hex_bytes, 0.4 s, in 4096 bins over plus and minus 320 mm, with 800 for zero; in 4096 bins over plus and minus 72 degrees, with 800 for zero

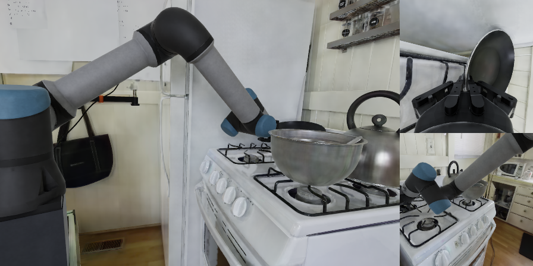R 355 176 950, 61 68 40, 65 -72 24, 6. Camera 223, 0 16 99, 100 -3 0

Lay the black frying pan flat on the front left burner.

8128786E08787038A2FFF
